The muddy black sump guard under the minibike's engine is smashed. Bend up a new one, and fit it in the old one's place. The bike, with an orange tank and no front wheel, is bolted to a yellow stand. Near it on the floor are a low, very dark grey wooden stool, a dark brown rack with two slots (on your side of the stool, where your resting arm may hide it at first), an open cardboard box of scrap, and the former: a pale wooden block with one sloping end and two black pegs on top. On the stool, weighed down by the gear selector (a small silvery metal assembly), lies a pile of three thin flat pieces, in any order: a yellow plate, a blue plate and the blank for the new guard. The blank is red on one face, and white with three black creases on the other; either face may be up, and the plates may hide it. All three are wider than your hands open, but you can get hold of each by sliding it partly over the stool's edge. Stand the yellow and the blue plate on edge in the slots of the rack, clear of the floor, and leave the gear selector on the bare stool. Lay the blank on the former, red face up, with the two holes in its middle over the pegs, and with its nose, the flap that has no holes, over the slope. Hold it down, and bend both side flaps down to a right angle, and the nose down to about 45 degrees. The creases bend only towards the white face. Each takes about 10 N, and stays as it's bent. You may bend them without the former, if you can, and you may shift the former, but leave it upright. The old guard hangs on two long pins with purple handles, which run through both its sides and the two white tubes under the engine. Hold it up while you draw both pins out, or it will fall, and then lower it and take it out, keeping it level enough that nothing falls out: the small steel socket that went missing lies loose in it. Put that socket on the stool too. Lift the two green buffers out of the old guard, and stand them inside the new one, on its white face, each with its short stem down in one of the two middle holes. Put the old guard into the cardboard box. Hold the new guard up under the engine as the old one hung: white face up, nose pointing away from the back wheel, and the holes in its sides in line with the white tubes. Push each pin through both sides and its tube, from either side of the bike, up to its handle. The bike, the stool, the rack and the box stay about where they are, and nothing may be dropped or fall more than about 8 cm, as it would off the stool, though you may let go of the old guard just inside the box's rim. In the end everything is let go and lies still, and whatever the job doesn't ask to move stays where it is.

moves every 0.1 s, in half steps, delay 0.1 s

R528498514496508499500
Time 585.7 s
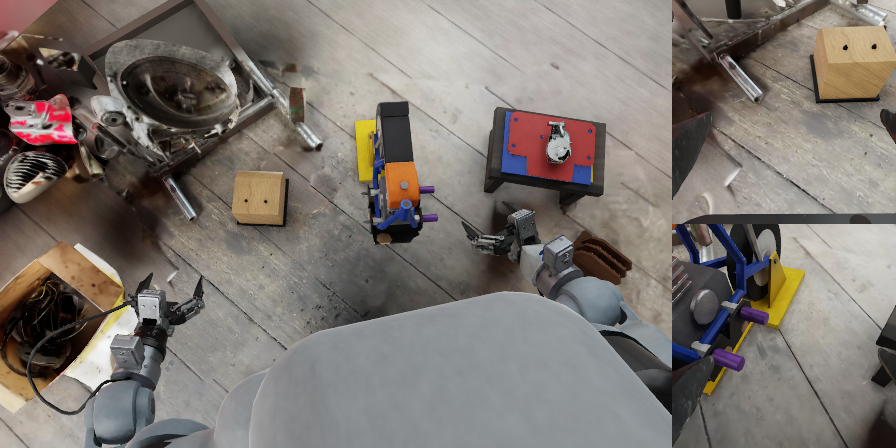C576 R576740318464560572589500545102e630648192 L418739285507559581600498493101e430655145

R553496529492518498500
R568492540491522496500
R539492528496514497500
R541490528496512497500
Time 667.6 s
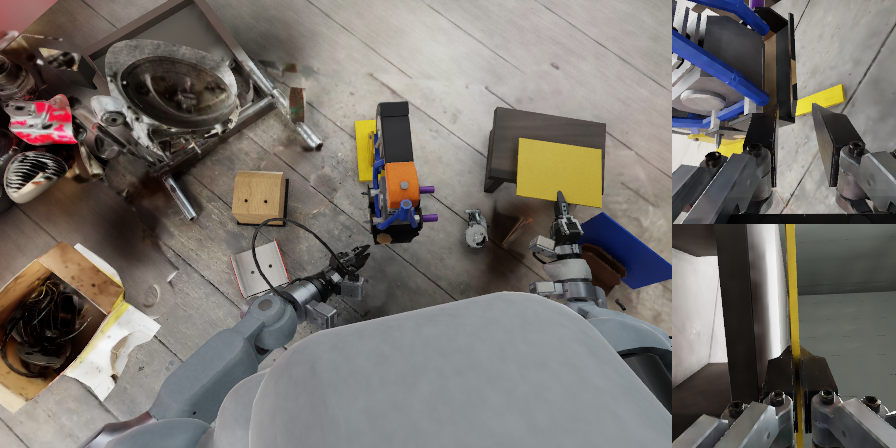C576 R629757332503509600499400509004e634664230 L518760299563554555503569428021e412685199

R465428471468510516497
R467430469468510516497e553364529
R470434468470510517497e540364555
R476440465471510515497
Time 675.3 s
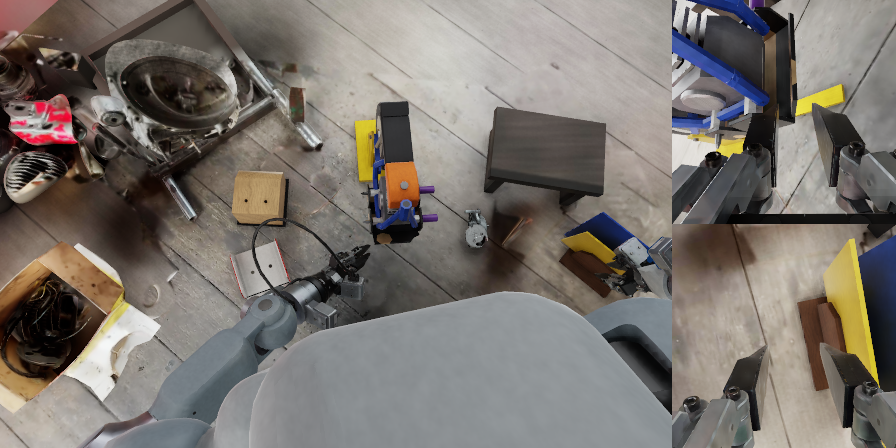C576 R642753287491596525579491561038e640592275 L518760299563554555503569428021e412685199

R431526519511522508513
R428526525513522509512
R431524521513520509508
R431524521513522509513
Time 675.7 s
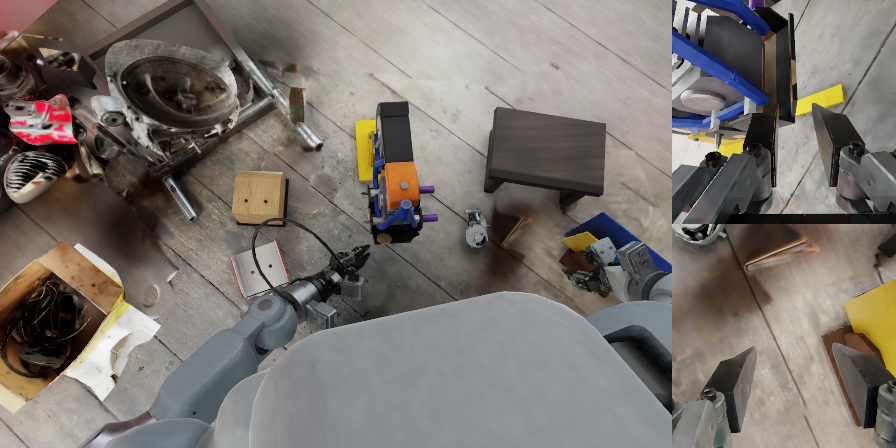C576 R630758291491593535588490547052e644599268 L518760299563554555503569428021e412685199

R430526523513522509511
R430526523511522508508
R432524523511522506513
R430524525513522509512
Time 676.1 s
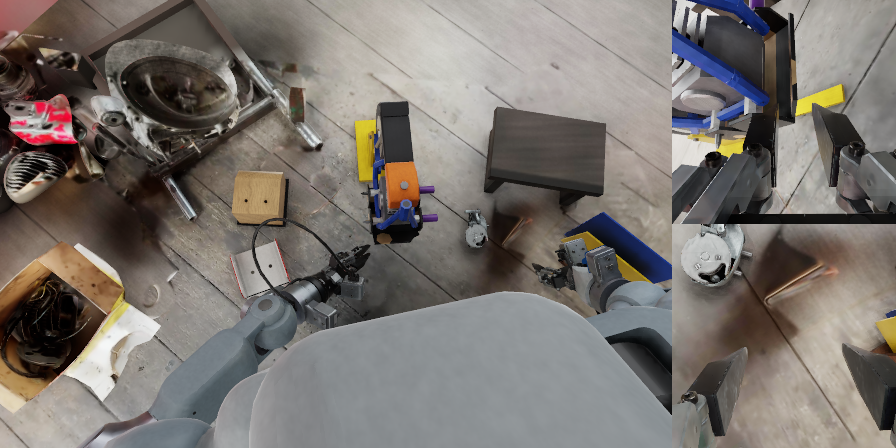C576 R618763295494590543594491532065e648610258 L518760299563554555503569428021e412685199

R430524523513520509509
R434524524513522507513
R434524526513522509511
R437522522511520508508
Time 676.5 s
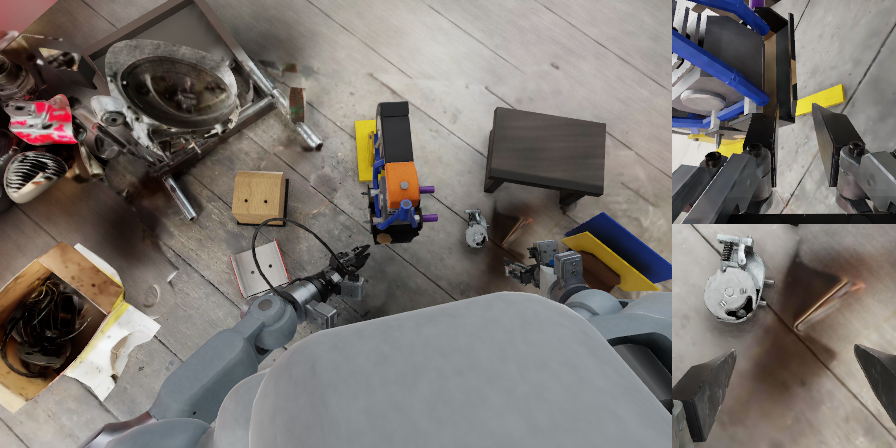C576 R605769299497586552598493517080e650625246 L518760299563554555503569428021e412685199

R464512517507512503500
R471510515506510503512
R473512513506510503511
R467512510505510505508
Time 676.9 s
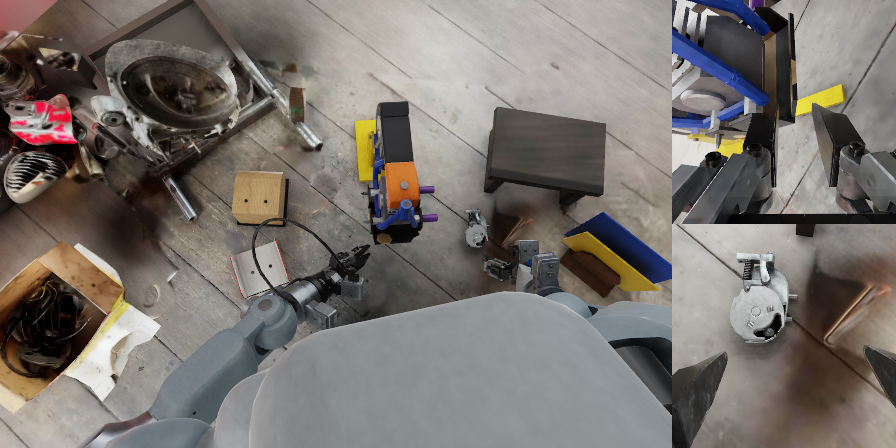C576 R596772303499582557600496506094e648638237 L518760299563554555503569428021e412685199

R478510508506508503500
R482508507504506501500
R485506505504506501500
R487504506504506503500
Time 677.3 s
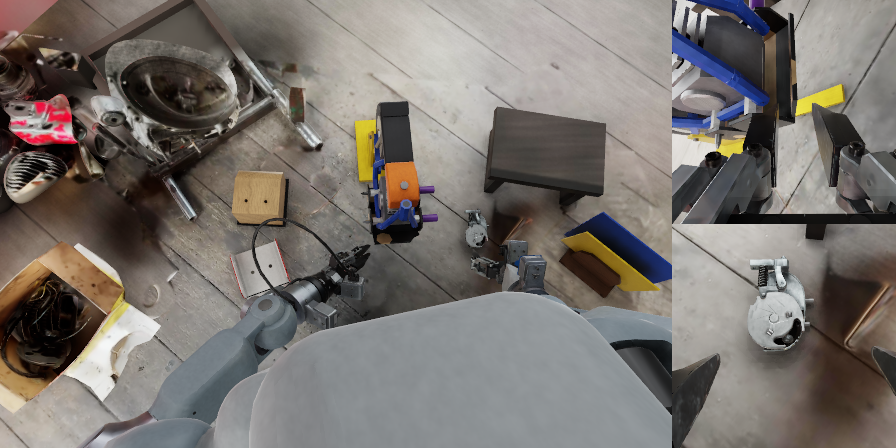C576 R592773304501581559600497502096e646644234 L518760299563554555503569428021e412685199

R487506506
R489506506502504500500
R489504506502504500500
R492504500
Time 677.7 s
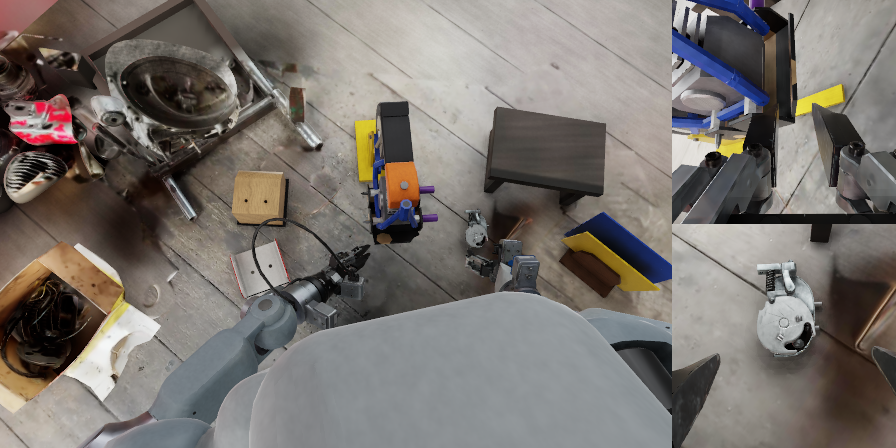C576 R590774305502580560600499499096e644648232 L518760299563554555503569428021e412685199

hold
hold
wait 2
R500524518
R501548537
